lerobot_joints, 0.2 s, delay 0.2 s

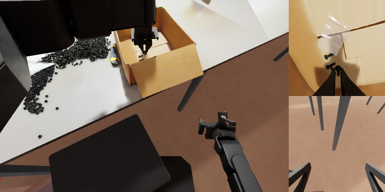R joints 22 9 -4 -95 -2 -1 18, 421 -292 -135, 82 -11 -56, -3 -99 14, 99. L joints 80 -4 -99 56 108 56 -65, 671 27 61, 0 0 -100, 9 -100 0, 9. Torso joints 60. Base. Camera 218 24 455, 50 1 -87, 0 -100 -1
{"right_j1.pos": 22.0, "right_j2.pos": 8.9, "right_j3.pos": -3.8, "right_j4.pos": -95.1, "right_j5.pos": -2.0, "right_j6.pos": -1.2, "right_j7.pos": 18.1, "right_grip.pos": 99, "left_j1.pos": 79.6, "left_j2.pos": -4.1, "left_j3.pos": -98.6, "left_j4.pos": 56.3, "left_j5.pos": 107.9, "left_j6.pos": 56.1, "left_j7.pos": -64.8, "left_grip.pos": 9, "t1.pos": 60.0, "forward.pos": 0.0, "left.pos": 0.0, "turn_left.pos": 0.0}

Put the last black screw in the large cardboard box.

{"right_j1.pos": 22.0, "right_j2.pos": 8.9, "right_j3.pos": -3.8, "right_j4.pos": -95.1, "right_j5.pos": -2.0, "right_j6.pos": -1.2, "right_j7.pos": 18.1, "right_grip.pos": 99, "left_j1.pos": 78.3, "left_j2.pos": -3.7, "left_j3.pos": -98.6, "left_j4.pos": 55.1, "left_j5.pos": 107.7, "left_j6.pos": 55.4, "left_j7.pos": -63.8, "left_grip.pos": 0, "t1.pos": 60.0, "forward.pos": 0.0, "left.pos": 0.0, "turn_left.pos": 0.0}
